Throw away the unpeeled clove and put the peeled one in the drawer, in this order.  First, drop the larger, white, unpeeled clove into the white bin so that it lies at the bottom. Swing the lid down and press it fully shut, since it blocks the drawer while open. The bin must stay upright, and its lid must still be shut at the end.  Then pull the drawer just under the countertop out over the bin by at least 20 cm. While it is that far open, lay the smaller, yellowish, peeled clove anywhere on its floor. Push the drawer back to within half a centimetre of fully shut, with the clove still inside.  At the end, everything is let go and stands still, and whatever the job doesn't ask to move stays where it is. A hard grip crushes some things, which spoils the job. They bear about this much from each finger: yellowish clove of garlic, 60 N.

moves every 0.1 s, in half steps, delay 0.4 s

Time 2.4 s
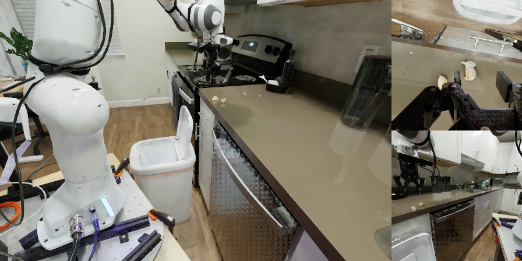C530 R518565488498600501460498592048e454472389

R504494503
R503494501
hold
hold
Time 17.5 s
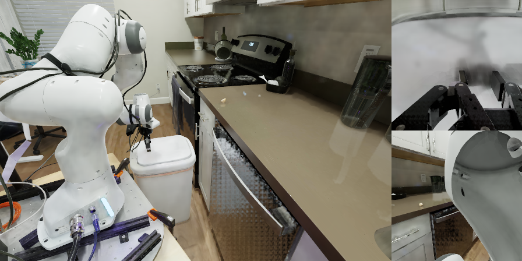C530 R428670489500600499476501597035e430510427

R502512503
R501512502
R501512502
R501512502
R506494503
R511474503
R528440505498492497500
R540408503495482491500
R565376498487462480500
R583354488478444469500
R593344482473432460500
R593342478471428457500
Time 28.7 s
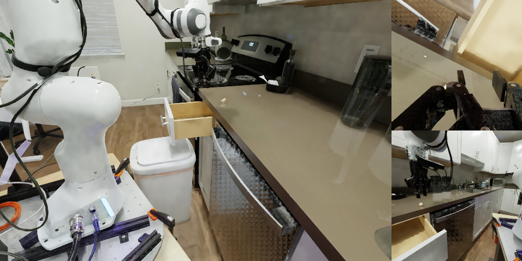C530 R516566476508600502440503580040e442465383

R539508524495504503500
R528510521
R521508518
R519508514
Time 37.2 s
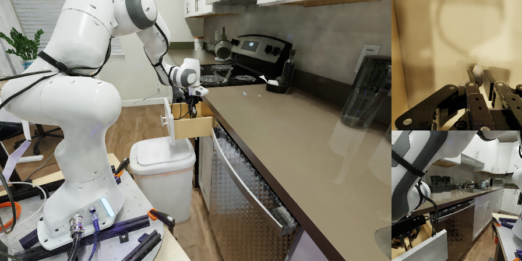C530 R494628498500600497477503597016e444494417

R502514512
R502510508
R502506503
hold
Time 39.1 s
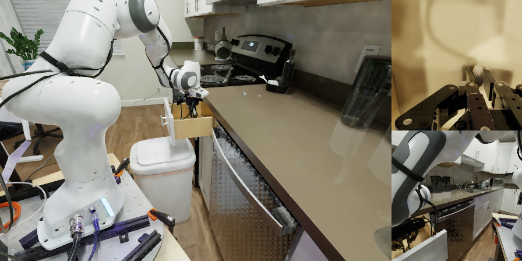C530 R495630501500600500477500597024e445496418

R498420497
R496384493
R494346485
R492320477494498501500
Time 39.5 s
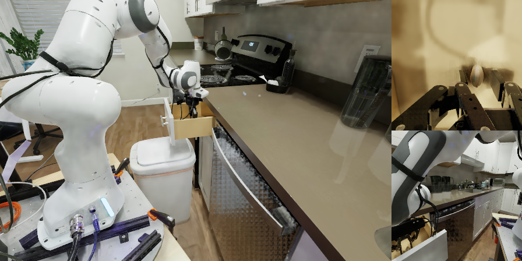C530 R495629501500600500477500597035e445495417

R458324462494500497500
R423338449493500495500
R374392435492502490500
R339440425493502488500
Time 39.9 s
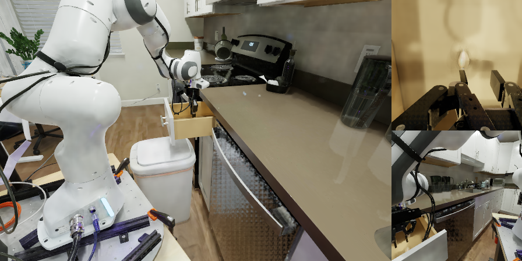C530 R495615504499600503477497597035e444489413

R322478416494504485500
R322496416497504483500
R330506421502504483500
R336508424505504484500
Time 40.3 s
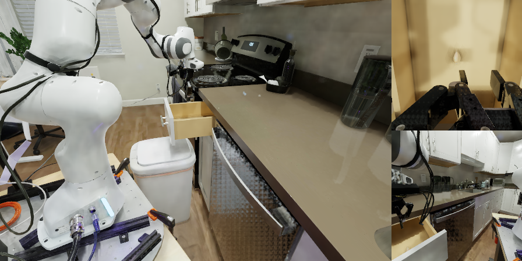C530 R484592503501600503475497597035e438476402

R365548435505504484500
R395588447506502483500
R448628465506502483500
R491654480505502484500
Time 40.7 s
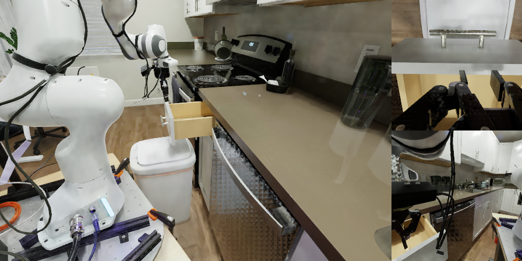C530 R453592493508600501475501597035e428468392

R520646495503504485500
R536630507502504487500
R548586517503502489500
R558548525502502492500
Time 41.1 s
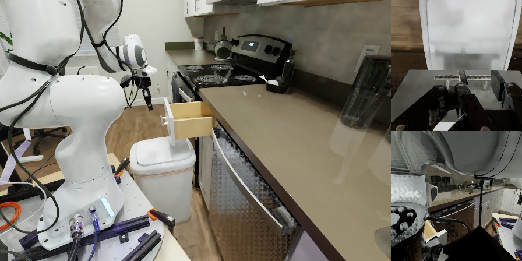C530 R438605487514599504475500597035e423468392

R558518530502502492500
R555504529503500494500
R549500526502498495500
R544502521502498495500
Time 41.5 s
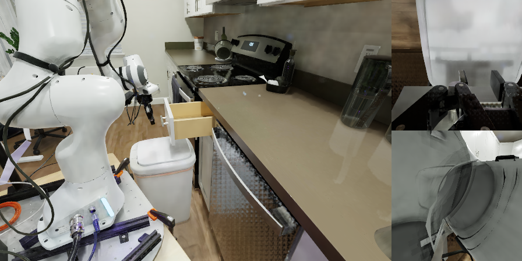C530 R441621485517598504476500597035e421474401

R556506522
R566508523
R597508530
R630508540
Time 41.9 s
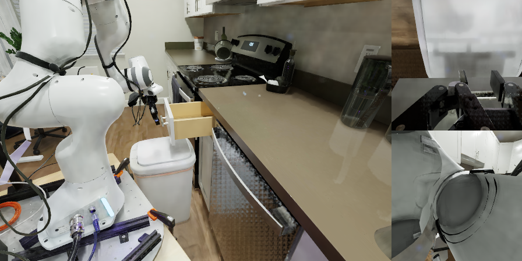C530 R447621488518598505478500598035e423476403

R656508546
R672508550
R677508550
R674508549
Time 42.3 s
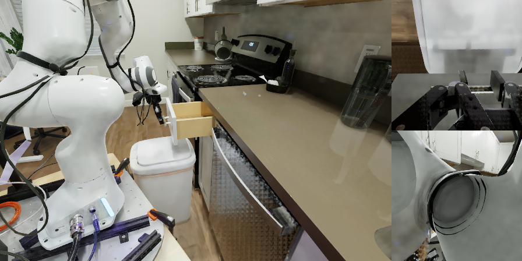C530 R453621489519598505477500597035e425477404

R664508548
R656508546
R628508541
R605508536
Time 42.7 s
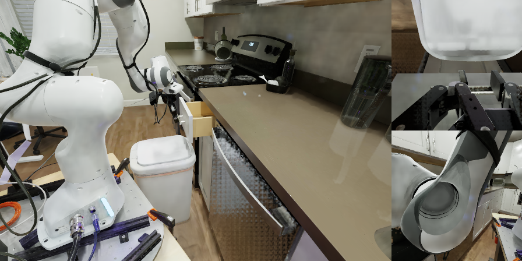C530 R474621494519598506477498597035e433481408

R577508528
R556508522
R543508520
R538508518
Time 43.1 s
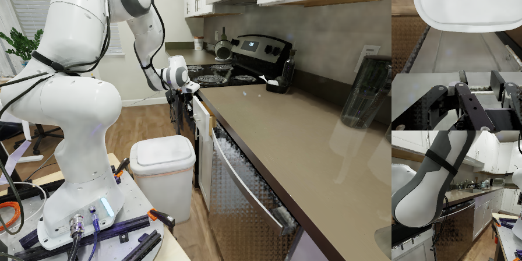C530 R495621499520598507477498597035e442486411

R529508516
R525506511
R521506509
R518504508
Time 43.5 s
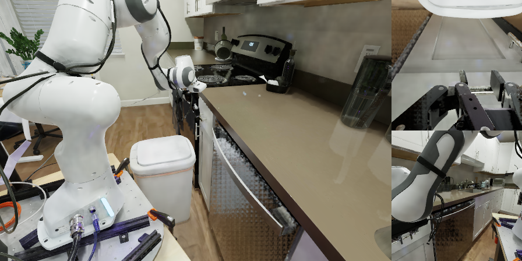C530 R502622501520598506477498597035e445489413

R517504506
R517504506
R516504507
R512504505
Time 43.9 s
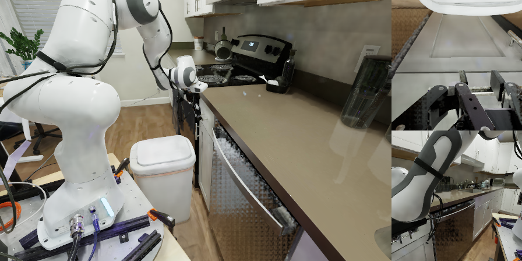C530 R503622502520598506477499597035e446490413

R509502504
R510500501
R509498500
R509496500
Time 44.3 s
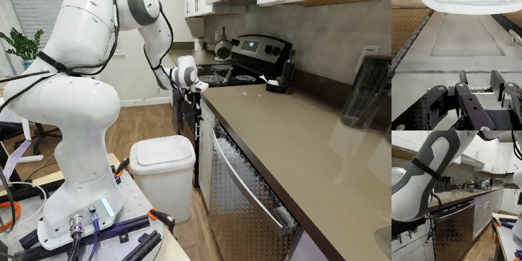C530 R504622502520598505477500597035e447491414

R509496500
R509496500
R509496500
R509496500
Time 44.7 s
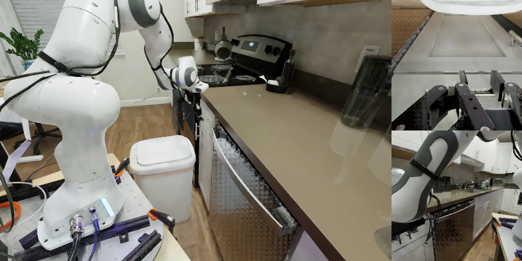C530 R504623503520598505477500597035e447492414

R509496500
R509496500
R493490495499500498540
R477486492499500498540
R447470484499500498540
R417454478501500497540
R398414470499500498532
R387382458499500498523
R403356449497500499514
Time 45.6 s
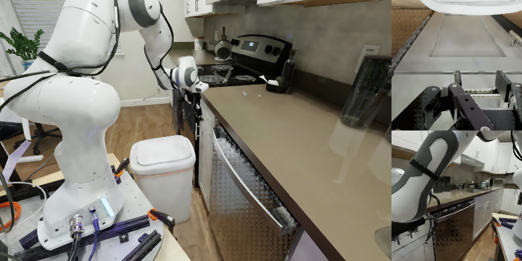C530 R504623503520598505477500597051e446491414

R421344441496502500505
R438362438
R448388440
R455428445
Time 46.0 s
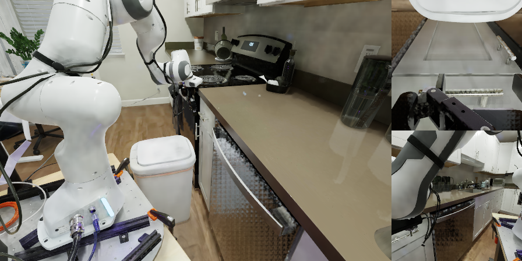C530 R495613506520598507476498597085e442486411

R461460451
R466484455
R470498459
R472502463
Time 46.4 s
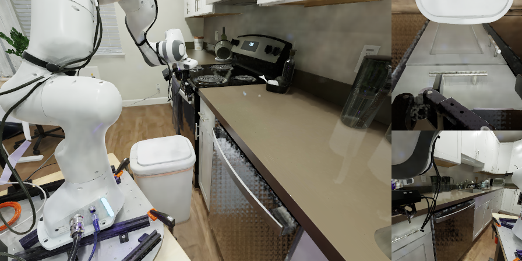C530 R489592504519598507476498597088e438475401

R473502465
R473500465
R475500468
R480502472
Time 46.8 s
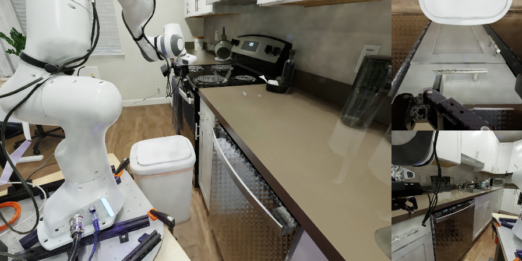C530 R488588502519598507476498597088e437472398

R489502481
R499504489
R503504496
R504504503
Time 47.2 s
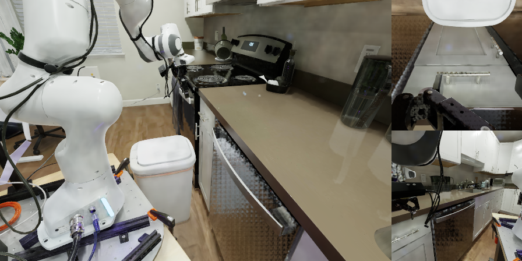C530 R486588500520598505477500597088e436471396

R503502505
R502502508
R502502508
R502502508
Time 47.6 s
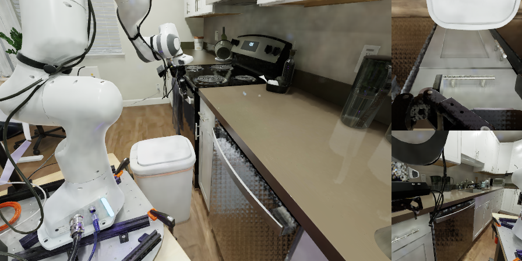C530 R485588497520598504477500597088e435470395

R502502508
R502502508
R502502508
R502502508
R502502508
R501502506
R501504506
R500504504
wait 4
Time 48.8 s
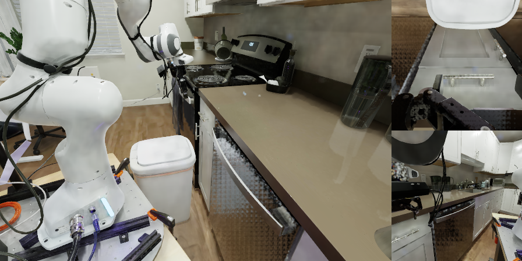C530 R485588498520598504477500597088e435470395

hold
hold
